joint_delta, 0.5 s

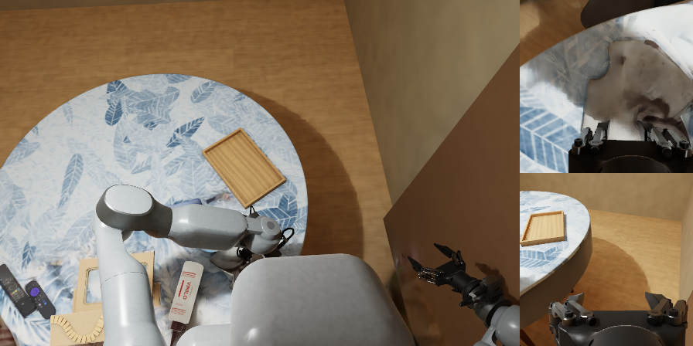R joints 82 -74 -86 116 4 -29 -78, 288 -457 199, 75 30 -60, 36 -93 -1, 89. L joints 160 74 -89 -99 5 37 59, 360 24 36, 10 8 -99, -63 78 0, 42. Camera 11 12 1279, 46 -2 -89, -6 -100 -1

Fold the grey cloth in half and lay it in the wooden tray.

L504508517515488495476499
